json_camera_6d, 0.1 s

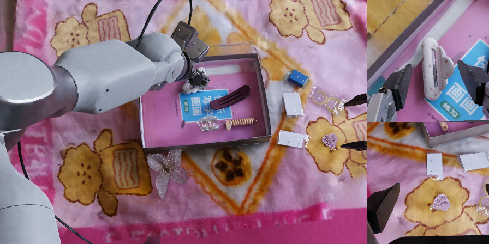R 351 9 1003, -61 19 77, 19 -91 37, 99. L 29 -113 1145, 25 4 97, 80 56 -23, 54. Camera 1064, 0 -38 -93
{"right": {"position": [0.351, 0.009, 1.003], "rotation": [-0.773, -0.371, -0.515, 0.189, -0.909, 0.372], "gripper": 0.099}, "left": {"position": [0.029, -0.113, 1.145], "rotation": [0.550, -0.828, -0.109, 0.796, 0.559, -0.232], "gripper": 0.054}}

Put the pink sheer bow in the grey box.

{"right": {"position": [0.351, 0.009, 1.003], "rotation": [-0.773, -0.372, -0.515, 0.189, -0.909, 0.373], "gripper": 0.100}, "left": {"position": [0.025, -0.108, 1.099], "rotation": [0.497, -0.863, -0.092, 0.837, 0.505, -0.211], "gripper": 0.054}}
